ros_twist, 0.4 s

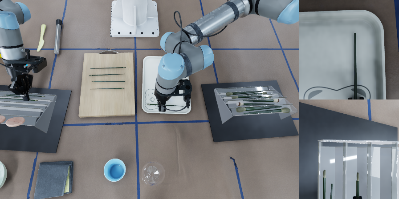R 493 -459 59, 59 -6 -81, 80 -8 59, 4. L 520 99 17, 0 -1 -100, 100 -9 0, 14. Camera 847 -13 808, -40 8 -91, 6 100 6

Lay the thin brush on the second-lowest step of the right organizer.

right_twist: {linear: {x: 0.000, y: 0.000, z: 0.000}, angular: {x: 0.00, y: 0.00, z: 0.00}}
right_gripper: {position: 0.000}
left_twist: {linear: {x: 0.002, y: -0.004, z: 0.004}, angular: {x: 0.00, y: 0.00, z: 0.00}}
left_gripper: {position: 0.014}
